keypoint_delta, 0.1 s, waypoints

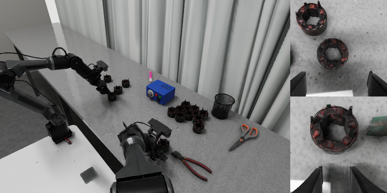R 44 597 435, 34 87 36, 73 0 -68, 28. L -212 531 782, 43 86 28, 58 -2 -81, 62. Camera 626, 0 60 80, 100 -1 0

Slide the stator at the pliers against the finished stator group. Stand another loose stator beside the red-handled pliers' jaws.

R499501500504499498497500504 L505511506494505498489501505
